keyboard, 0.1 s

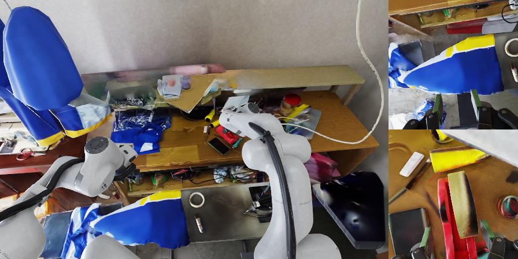R 215 1010 891, -24 91 34, 82 0 57, 75. L -307 822 432, -1 99 17, 100 -1 7, 48. Camera 1079, -1 75 67, 100 1 0

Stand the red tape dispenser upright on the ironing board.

R> a1 f1 w1
